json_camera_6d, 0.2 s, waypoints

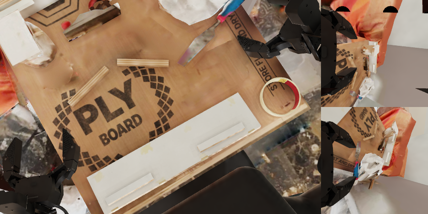R 201 -204 919, -59 -33 74, 56 -83 7, 108. L -263 48 892, -10 -88 46, 97 -19 -14, 108. Camera 1006, 0 -17 -99
{"right": {"position": [0.201, -0.204, 0.919], "rotation": [-0.586, -0.451, -0.673, 0.557, -0.828, 0.069], "gripper": 0.108}, "left": {"position": [-0.263, 0.048, 0.892], "rotation": [-0.212, -0.435, -0.875, 0.972, -0.185, -0.143], "gripper": 0.108}}

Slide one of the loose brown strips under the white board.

{"right": {"position": [0.195, -0.200, 0.918], "rotation": [-0.680, -0.395, -0.618, 0.452, -0.889, 0.070], "gripper": 0.108}, "left": {"position": [-0.263, 0.028, 0.896], "rotation": [-0.278, -0.512, -0.813, 0.960, -0.125, -0.249], "gripper": 0.108}}
